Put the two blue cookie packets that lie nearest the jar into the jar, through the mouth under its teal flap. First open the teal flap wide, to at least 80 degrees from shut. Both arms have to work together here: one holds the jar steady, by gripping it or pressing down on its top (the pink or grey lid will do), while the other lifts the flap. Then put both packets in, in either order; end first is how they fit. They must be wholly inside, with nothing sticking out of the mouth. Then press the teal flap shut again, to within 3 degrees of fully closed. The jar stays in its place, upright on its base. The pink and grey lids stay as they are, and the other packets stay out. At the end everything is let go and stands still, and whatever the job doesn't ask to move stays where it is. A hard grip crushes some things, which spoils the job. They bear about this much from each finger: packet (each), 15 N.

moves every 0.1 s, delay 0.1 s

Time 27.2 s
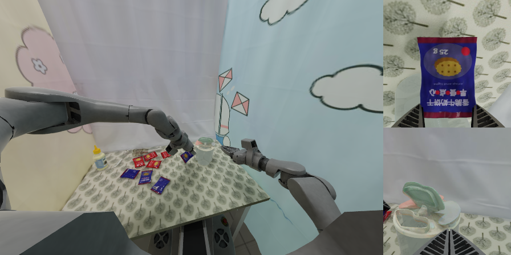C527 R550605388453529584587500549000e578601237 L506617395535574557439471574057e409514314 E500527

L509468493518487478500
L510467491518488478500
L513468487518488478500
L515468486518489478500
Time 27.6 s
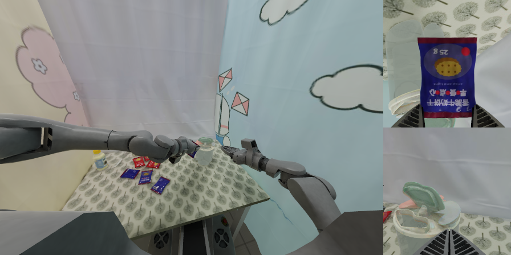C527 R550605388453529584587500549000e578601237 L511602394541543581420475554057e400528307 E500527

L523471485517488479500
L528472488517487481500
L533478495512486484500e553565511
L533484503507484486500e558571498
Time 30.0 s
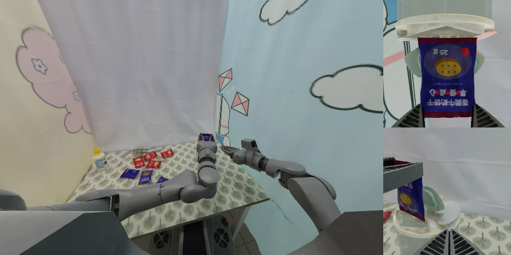C527 R550605388453529584587500549000e578601237 L526588397510501599401499510056e432582296 E500527

L502525497503500498500e507519478
L503525498503501498500e508520476
L503529495
L502523497501501499500
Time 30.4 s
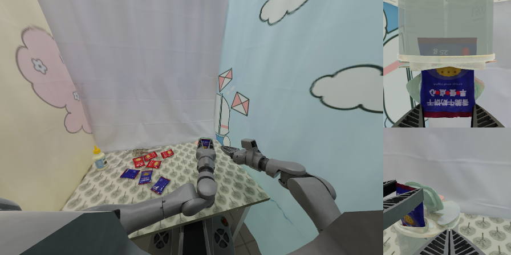C527 R550605388453529584587500549000e578601237 L526598397510497599400500510056e434588289 E500527

L502515499
L503513499e507507491
L504508499e506507491
L503506498
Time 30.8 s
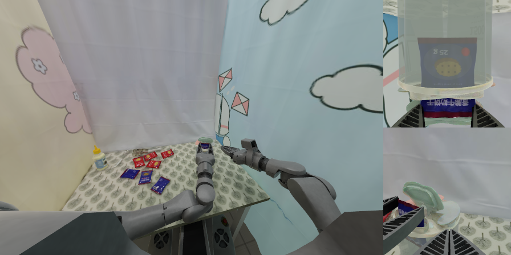C527 R550605388453529584587500549000e578601237 L526605397510496599401500510056e436590287 E500527

L503501499501500499518
L502497500501500499518
L502496499501500499511
L502496499
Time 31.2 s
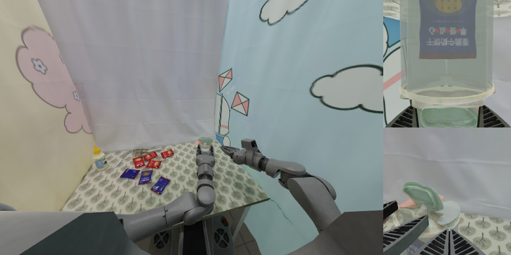C527 R550605388453529584587500549000e578601237 L526607396510497599400500510072e437591285 E500527

L502496499
L501497499
L501498499
hold
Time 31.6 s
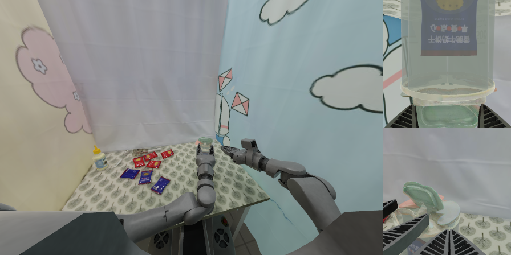C527 R550605388453529584587500549000e578601237 L527606396510496599400501510073e437591285 E500527

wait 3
L498503496497502501500
L495506493494503502500
L488515487487504503519
L483521483482505504519
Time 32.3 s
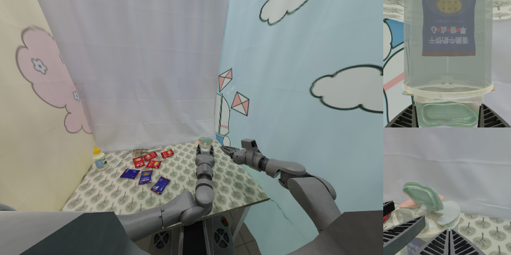C527 R550605388453529584587500549000e578601237 L526607394512502599401501512077e432590284 E500527

L476526478478508506511
L469530477475509508500e451482488
L462530479474509509500e454477492
L462534477473509509500
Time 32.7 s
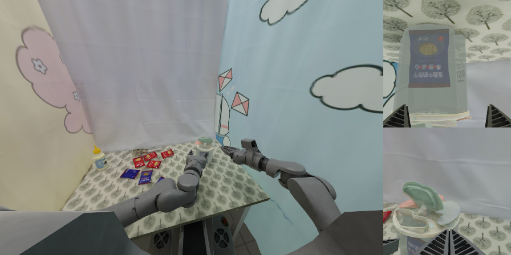C527 R550605388453529584587500549000e578601237 L515617387520535592402501521091e415584282 E500527

L457529482474508510500
L451523487475507511500
L449516489475507511500
L447513490475506511500
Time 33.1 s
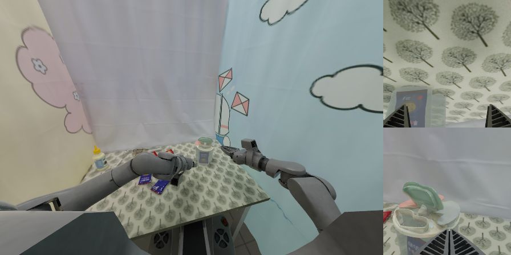C527 R550605388453529584587500549000e578601237 L499630378523570568405501532091e402571285 E500527

L448506490476504511500
L450501488476503511500
L454498487476503512500e503442541
L456495489477502512500e509428544
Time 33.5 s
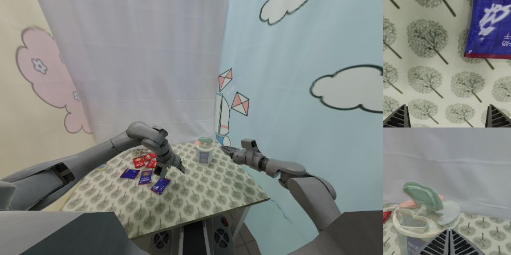C527 R550605388453529584587500549000e578601237 L481638367515593533407502537091e400554296 E500527

L459487500482500511500
L466484504485500509500
L481489502489501506500
L489490504494501504500
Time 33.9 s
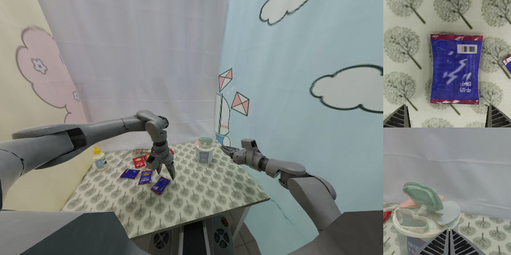C527 R550605388453529584587500549000e578601237 L466639361501600504408500538091e406534311 E500527

L497494502497501501500
L500495502e503489503
L503497499e501493501
L501496502
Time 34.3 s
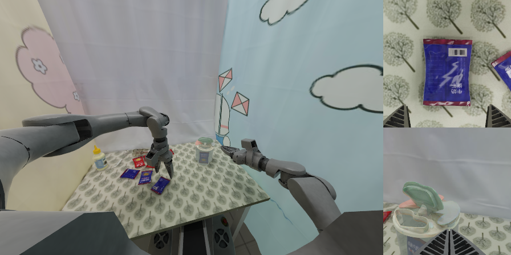C527 R550605388453529584587500549000e578601237 L464637361499600500408499539091e409528314 E500527

L501497501
L501498501
hold
hold
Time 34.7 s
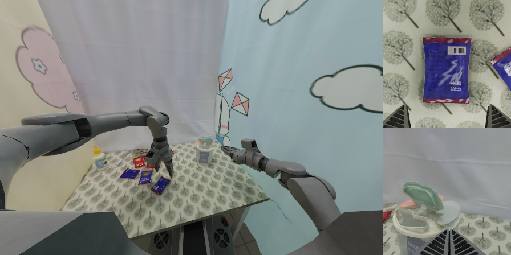C527 R550605388453529584587500549000e578601237 L464637361499600500408499539091e409528314 E500527

L501503499500500500495
L501507499500501500495
L501514498500501500495
L501520496500501500495e504498503
L501520495499502500495e505494504
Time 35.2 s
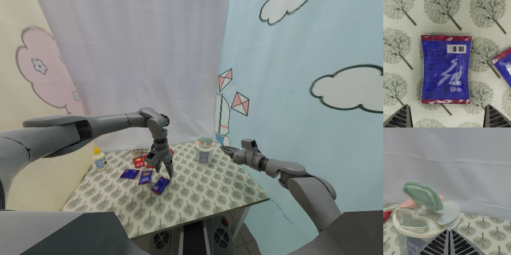C527 R550605388453529584587500549000e578601237 L464641360499600500408499540084e409529314 E500527

L501510503
L501507503
L501508499
L501506500500500500495e504490503
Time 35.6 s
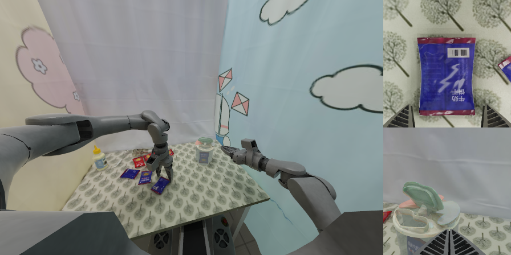C527 R550605388453529584587500549000e578601237 L464645360499600500409499541081e411528315 E500527

L501504500500500500495e504486504
L502497506502500500495
L502498504501500500495
L500500501500500500495
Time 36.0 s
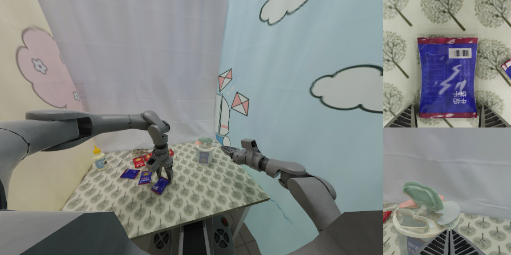C527 R550605388453529584587500549000e578601237 L464647360499600500409499541073e412525316 E500527

L500500500500500500495
L500500500500500500495
L500500500500500500495
L500501500500500500495
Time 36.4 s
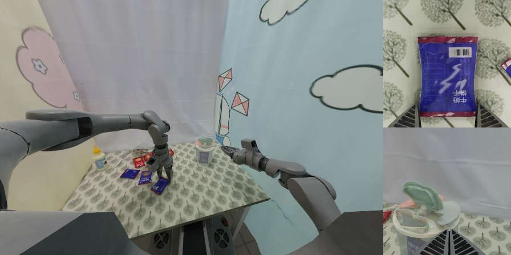C527 R550605388453529584587500549000e578601237 L464647360499600500409499541065e412525316 E500527

L500501500500500500495
L500500500500500500495
L500500500500500500495
hold
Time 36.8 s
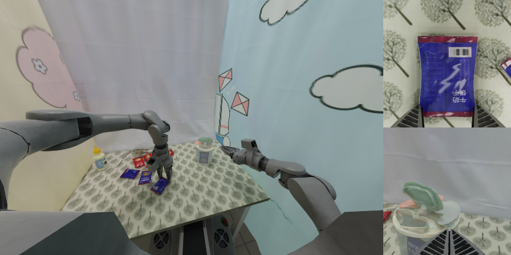C527 R550605388453529584587500549000e578601237 L464647360499600500409499541058e412525316 E500527

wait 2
L500497500
L501494500
L507486502504500497500
L513479505507501495500
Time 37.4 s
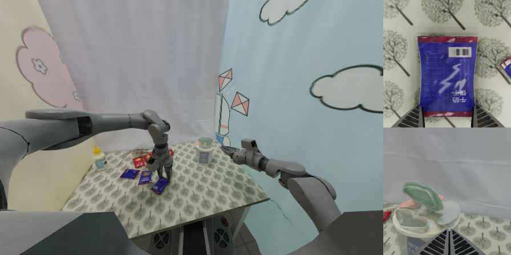C527 R550605388453529584587500549000e578601237 L465645360500600501409500541057e410524315 E500527

L522472511514501492500e474486481
L530468516520501490500e469489476
L539463520525501489500
L542463521527500489500
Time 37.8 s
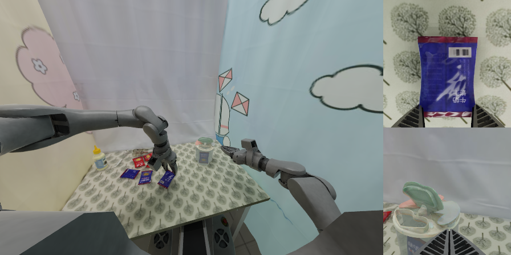C527 R550605388453529584587500549000e578601237 L475634366511597524410500543057e401521308 E500527

L544465518527500489500
L543465518527499489500
L541464517527498489500
L540462515527498488500
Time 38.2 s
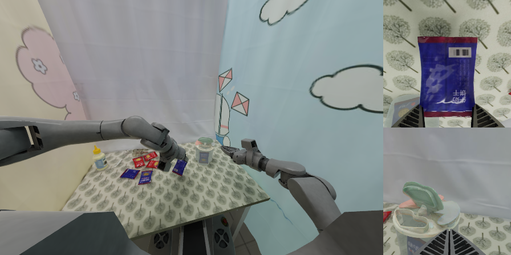C527 R550605388453529584587500549000e578601237 L493618377524576560410495542056e395527301 E500527

L539461512526497487500
L538461510525497486500
L540461510524496486500
L539462512523495486500
